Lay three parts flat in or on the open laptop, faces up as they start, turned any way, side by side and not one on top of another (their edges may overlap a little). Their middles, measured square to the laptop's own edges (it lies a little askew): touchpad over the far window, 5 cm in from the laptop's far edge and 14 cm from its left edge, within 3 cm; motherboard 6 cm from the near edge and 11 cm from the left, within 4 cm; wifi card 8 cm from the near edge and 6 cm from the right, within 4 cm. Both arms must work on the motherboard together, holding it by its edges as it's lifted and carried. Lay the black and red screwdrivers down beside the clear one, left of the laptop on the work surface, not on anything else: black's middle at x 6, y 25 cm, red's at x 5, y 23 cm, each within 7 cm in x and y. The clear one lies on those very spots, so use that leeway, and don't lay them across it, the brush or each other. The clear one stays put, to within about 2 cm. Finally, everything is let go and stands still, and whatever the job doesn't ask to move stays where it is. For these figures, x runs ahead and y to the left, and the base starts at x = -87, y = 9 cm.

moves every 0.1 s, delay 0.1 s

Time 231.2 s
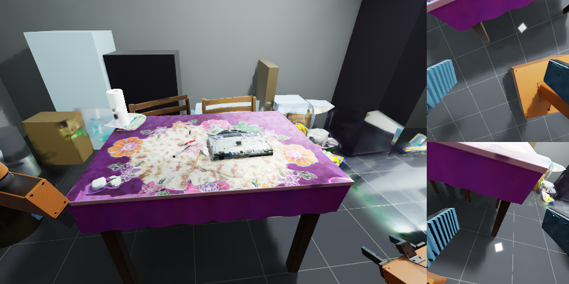C530 R621640338484546587594481527088e670602204 L400609339506597525596501473088e335512278 E500532

R504465506492495500500e535424534
R499465505491495500500e528420537
R493466504490496500500e519417539
R487467504490496500500e510416542
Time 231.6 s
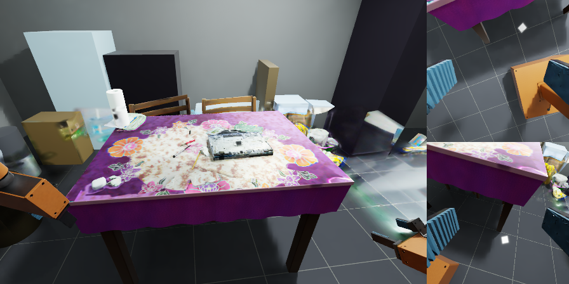C530 R622626340477556580593488535088e683570218 L400609339506597525596501473088e335512278 E500532

R482468503489496499500e500419542
R477471501488497498500e491420544
R472475498488497498500e482421545
R469479495488498498500e474424544
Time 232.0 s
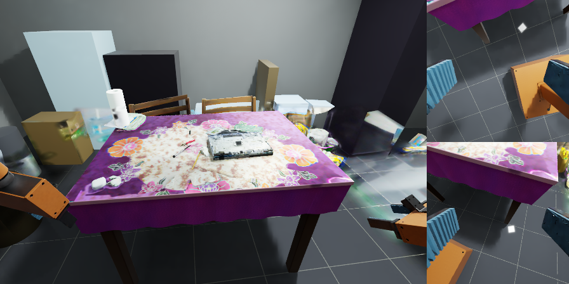C530 R613613340473569568591495541088e682536236 L400609339506597525596501473088e335512278 E500532

R467483493487499497500e467429543
R465487491487499496500e460435542
R465491489488500496500e455441539
R466494486488501495500e451447536
